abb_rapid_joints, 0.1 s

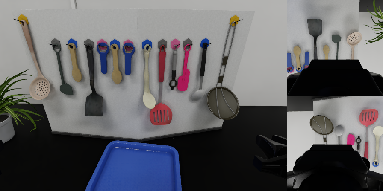R joints -1 34 -36 2 20 -1, 239 -306 312, 98 -6 -20, 7 100 2, 30. L joints 1 34 -37 -1 20 1, 240 301 321, 99 0 -17, 0 100 0, 38. Camera 1 -12 549, 90 -4 -43, -5 -100 0
T_ROB_R: MoveAbsJ [-0.7,33.5,-36.4,1.9,20.1,-0.9], vmax, fine, tool0;
T_ROB_R: g_MoveTo 29.6;
T_ROB_L: MoveAbsJ [0.7,33.6,-36.5,-0.6,19.9,0.8], vmax, fine, tool0;
T_ROB_L: g_MoveTo 37.6;

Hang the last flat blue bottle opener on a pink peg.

T_ROB_R: g_MoveTo 30.7;
T_ROB_L: MoveAbsJ [1.2,33.7,-36.5,-2.3,19.6,2.2], vmax, fine, tool0;
T_ROB_L: g_MoveTo 37.5;
